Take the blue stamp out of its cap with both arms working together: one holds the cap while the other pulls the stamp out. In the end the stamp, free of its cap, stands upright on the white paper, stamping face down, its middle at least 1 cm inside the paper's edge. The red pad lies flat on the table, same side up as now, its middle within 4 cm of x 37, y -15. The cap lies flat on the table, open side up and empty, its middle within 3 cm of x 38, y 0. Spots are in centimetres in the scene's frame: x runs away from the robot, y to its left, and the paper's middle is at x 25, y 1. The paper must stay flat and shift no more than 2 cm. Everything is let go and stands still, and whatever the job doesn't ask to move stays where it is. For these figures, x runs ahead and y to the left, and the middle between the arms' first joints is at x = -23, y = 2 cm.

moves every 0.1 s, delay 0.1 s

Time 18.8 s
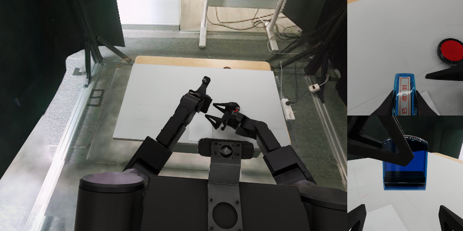C554 R541701408416500554554502584075e609678316 L535691414541564565584500446018e464685329

R498493504
R499496502
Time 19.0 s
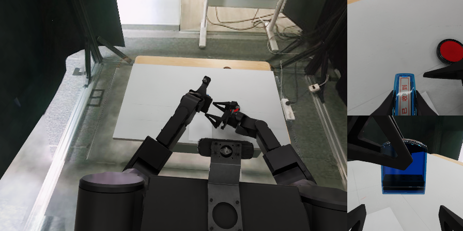C554 R541700409416500554554501584075e609678317 L535691414541564565584500446018e464684329

hold
hold
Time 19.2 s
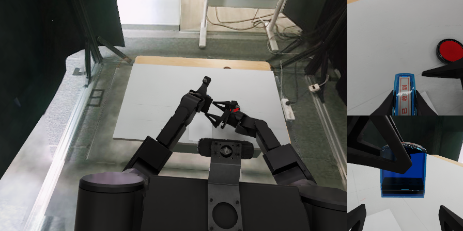C554 R541700409416499554554501584075e608678317 L536691414541564564584500446018e464684329

hold
R493499504500500500489
R487499508500500500489
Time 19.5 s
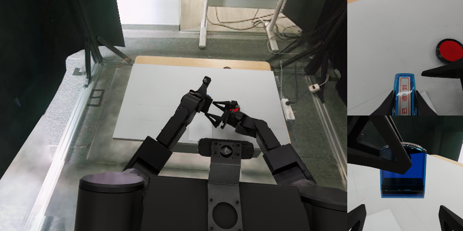C554 R540700410416499554554501584072e608678317 L536691414541564564584500446018e464684329

R485499508500499500493
R488501507
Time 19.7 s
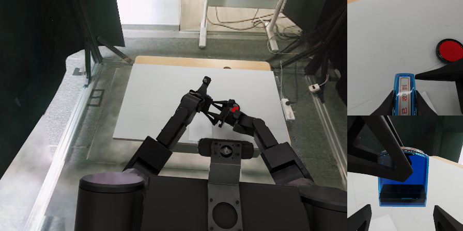C554 R537699411416499554554501584064e606678319 L536691414541564564584499446018e464684329

R497504504499500499460
R500504501499501500460
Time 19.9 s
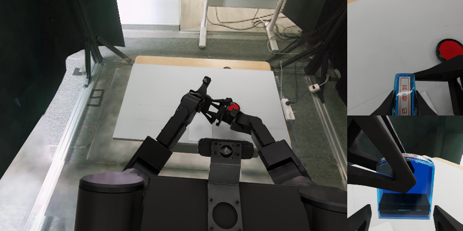C554 R535699412415499553553500585056e605677321 L536691414541564564584499446018e464684329

R501503499499501500460
R501503499499500500460
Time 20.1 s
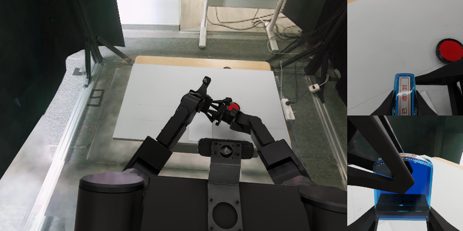C554 R535699413415499553553501585048e604677321 L536691414541565564584499446018e464684329

R501502499500500500460
R502502499500501500460
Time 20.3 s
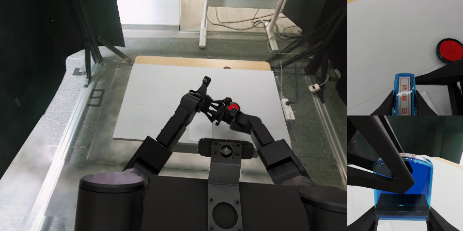C554 R535699413415499553553501585048e604677321 L535691414541565564584499446018e464684329

R502505499 L500495501
R502505499 L500491501
R501507499 L500485501
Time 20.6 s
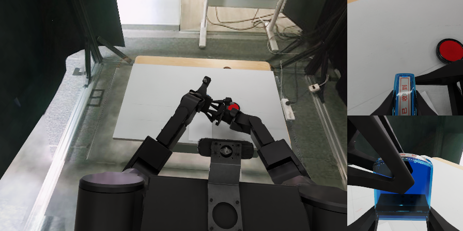C554 R535698413415498553553500585048e604677321 L535690414541565564584500446018e464684330

R502511499 L500481501
R503514499 L501477501
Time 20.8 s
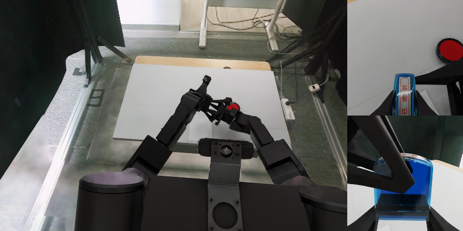C554 R534698413415496553553500585048e604677321 L535690414540566563584500446018e464684330

R504517499497500497490 L503474501502500498490
R512522511496501495490 L499474492503501497490e493498502
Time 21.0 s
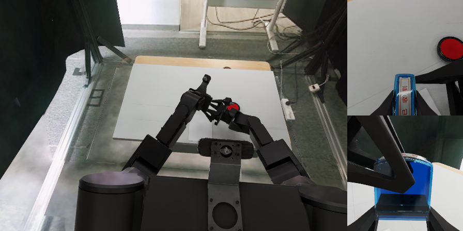C554 R533697413415495552552500585048e604677322 L534689414539567563585500447018e464683331

R521526523495502493490 L494474483504501497490e487502494
R523534526490504487490 L494484471505503498490
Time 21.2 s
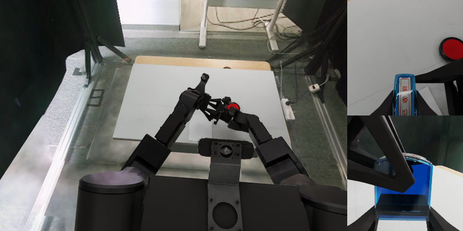C554 R530695413412493548548499588048e602675325 L531687414537568563586499450019e462683331

R534543527486509480490 L503494459504505497490
R541541523488511484490 L513500457502506496490
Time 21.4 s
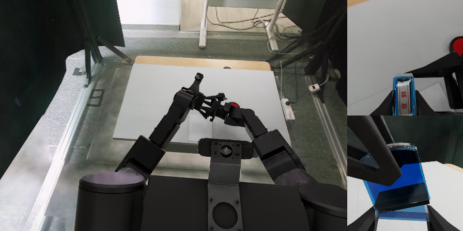C554 R529700417412504548548500588048e600672329 L527685411537565566586501450019e458684329

R519514511493503490490 L508520474500502498482
R504502513494501489490 L506532485499500500482
